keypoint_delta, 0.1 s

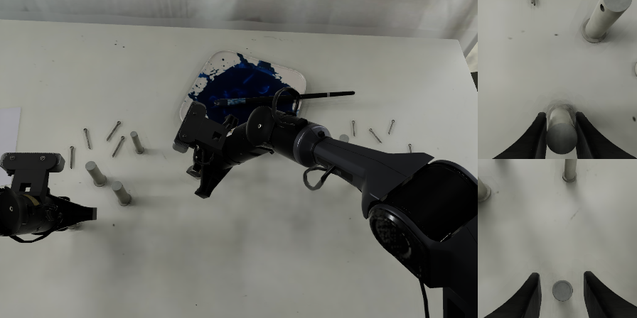R -68 662 361, -57 80 19, 30 -1 95, 32. L -301 660 258, 0 93 38, 100 0 0, 19. Camera 716, 1 87 49, 100 -2 0

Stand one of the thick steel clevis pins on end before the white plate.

R534468481503504498511505504 L533468483499495506526495512
